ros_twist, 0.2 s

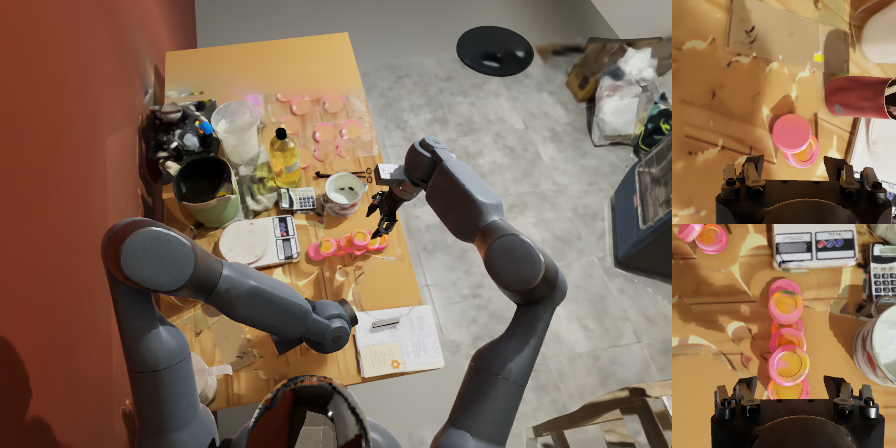R 603 -83 115, -7 35 -93, 98 21 0, 69. L 357 111 93, 37 35 -86, 71 49 50, 63. Camera 16 -27 1146, 49 3 -87, 7 -100 1

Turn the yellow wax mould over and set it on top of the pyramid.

right_twist: {linear: {x: 0.000, y: 0.002, z: 0.000}, angular: {x: 0.00, y: 0.00, z: 0.00}}
right_gripper: {position: 0.071}
left_twist: {linear: {x: 0.009, y: 0.056, z: -0.068}, angular: {x: 0.00, y: 0.00, z: 0.00}}
left_gripper: {position: 0.062}
